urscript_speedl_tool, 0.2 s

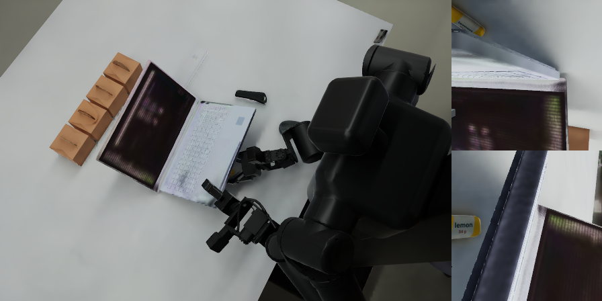R -5 1301 335, -91 41 -10, -11 0 99, 61. L -42 1193 253, -56 54 63, -55 -81 21, 63. Camera 1325, 0 95 30, 100 0 0

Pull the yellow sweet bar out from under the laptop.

speedl(in_tool([-0.001, -0.002, 0.022, 0.00, 0.00, 0.00]), a=5) # right
rq_move(110) # right
speedl(in_tool([0.000, 0.000, 0.000, 0.00, 0.00, 0.00]), a=5) # left
rq_move(106) # left
